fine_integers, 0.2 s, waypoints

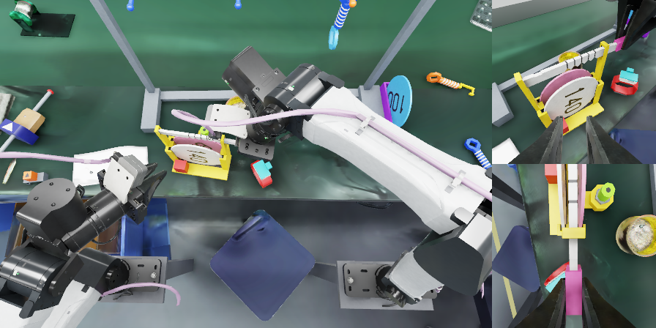R 273 17 169, 8 33 -94, 99 -14 3, 12. L 202 191 188, 71 -56 -43, -62 -78 -1, 20. Camera 55 3 715, 30 2 -95, 2 -100 -2
27327,1730,16949,-21967,-19151,-4144,1180,20207,19058,18774,22623,-7915,14354,1996

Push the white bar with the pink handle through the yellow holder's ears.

27157,1165,17249,-21883,-19147,-4111,0,20204,19057,18756,22634,-7923,14332,1982
